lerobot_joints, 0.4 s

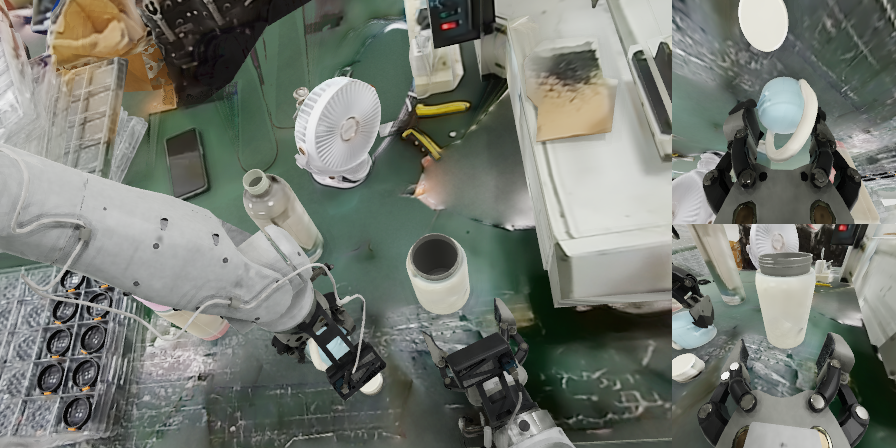R joints -84 -40 33 -90 -49 13 -40, 366 -159 51, 87 50 -4, 50 -87 -1, 100. L joints -20 -95 55 -91 31 -26 -22, 328 38 36, 0 0 -100, -72 69 0, 66. Camera 147 -205 759, 43 29 -85, 14 -96 -26
{"right_j1.pos": -84.4, "right_j2.pos": -40.2, "right_j3.pos": 32.7, "right_j4.pos": -89.9, "right_j5.pos": -49.0, "right_j6.pos": 12.8, "right_j7.pos": -39.5, "right_grip.pos": 83, "left_j1.pos": -19.6, "left_j2.pos": -94.6, "left_j3.pos": 54.6, "left_j4.pos": -91.5, "left_j5.pos": 31.4, "left_j6.pos": -26.0, "left_j7.pos": -22.3, "left_grip.pos": 55}

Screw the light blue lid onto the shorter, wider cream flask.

{"right_j1.pos": -84.4, "right_j2.pos": -40.2, "right_j3.pos": 32.7, "right_j4.pos": -89.9, "right_j5.pos": -49.1, "right_j6.pos": 13.0, "right_j7.pos": -39.5, "right_grip.pos": 83, "left_j1.pos": -22.4, "left_j2.pos": -94.0, "left_j3.pos": 53.7, "left_j4.pos": -93.5, "left_j5.pos": 30.0, "left_j6.pos": -26.7, "left_j7.pos": -22.8, "left_grip.pos": 21}
